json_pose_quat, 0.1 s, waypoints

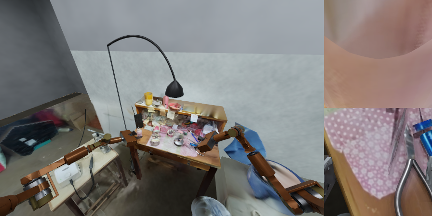R 581 -267 238, 38 41 -83, 75 -67 2, 48. L 738 200 177, 58 -74 -36, -78 -62 1, 44. Base. Camera 68 -2 875, 85 0 -52, 0 -100 0
{"right": {"position": [0.581, -0.267, 0.238], "rotation": [0.113, -0.871, -0.393, -0.272], "gripper": 0.048}, "left": {"position": [0.738, 0.200, 0.177], "rotation": [0.250, 0.742, -0.357, 0.509], "gripper": 0.044}, "base": [0.000, 0.000, 0.000]}

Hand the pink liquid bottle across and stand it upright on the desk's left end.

{"right": {"position": [0.606, -0.312, 0.222], "rotation": [0.091, -0.884, -0.394, -0.234], "gripper": 0.046}, "left": {"position": [0.763, 0.194, 0.159], "gripper": 0.033}, "base": [0.000, 0.000, -0.002]}
